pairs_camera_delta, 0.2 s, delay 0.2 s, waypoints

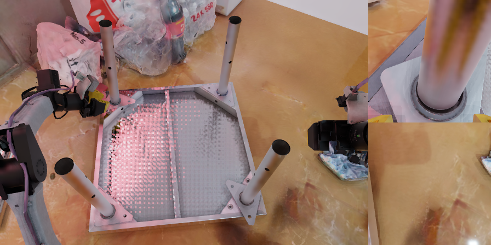R 354 37 602, 0 10 99, 100 1 0, 94. L -287 -79 916, 73 -12 67, 59 61 -54, 46. Camera 831, 0 -54 -84

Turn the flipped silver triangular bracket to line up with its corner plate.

R: position x=-1 y=-1 z=+0 rotation rx=-0.1 ry=+0.1 rz=+0.2 grip=+1 | L: position x=+0 y=+7 z=+8 rotation rx=-0.5 ry=-0.6 rz=+0.0 grip=+1
